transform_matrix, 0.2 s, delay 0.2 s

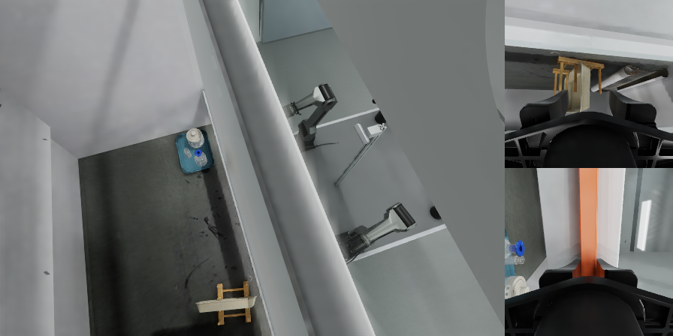R 425 -306 258, 100 -2 5, -5 0 100, 19. L 357 357 143, 82 14 -56, -17 99 0, 58. Camera 522 328 1325, -13 -37 -92, -94 33 0
right matrix: 0.021 -0.053 0.998 0.425 1.000 0.001 -0.021 -0.306 0.000 0.999 0.053 0.258; gripper: 0.019
left matrix: -0.549 -0.166 0.819 0.357 -0.090 0.986 0.139 0.357 -0.831 0.002 -0.556 0.143; gripper: 0.058

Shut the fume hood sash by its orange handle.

right matrix: 0.017 0.123 0.992 0.423 1.000 -0.004 -0.016 -0.305 0.002 0.992 -0.123 0.120; gripper: 0.013
